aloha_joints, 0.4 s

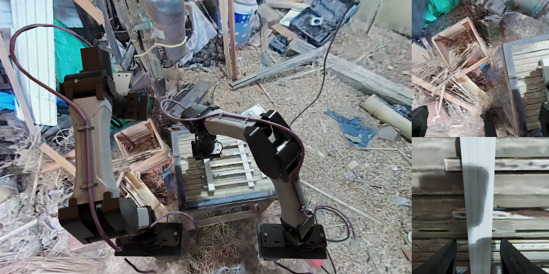R joints 46 121 85 -54 -1 35, 271 48 43, -1 1 -100, 17 -98 -1, 35. L joints 12 75 91 -79 6 11, 279 270 315, 46 -1 -89, -1 -100 0, 90. Camera -152 38 869, 53 1 -85, 1 -100 -1
[0.212, 1.310, 1.585, -1.374, 0.104, 0.190, 1.00, 0.794, 2.104, 1.482, -0.950, -0.010, 0.619, 0.39]

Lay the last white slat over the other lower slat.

[0.212, 1.310, 1.585, -1.374, 0.104, 0.190, 1.00, 0.672, 1.986, 1.384, -0.958, -0.012, 0.506, 0.39]
